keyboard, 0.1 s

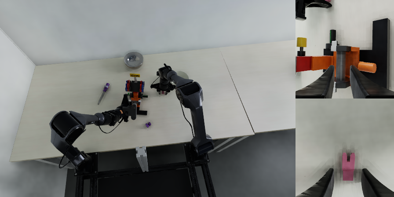R 90 984 574, 0 100 0, 100 0 -7, 35. L -105 911 448, 41 65 64, -5 71 -70, 21. Camera 998, -1 88 47, 100 1 0

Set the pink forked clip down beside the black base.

R> x35 L> x1
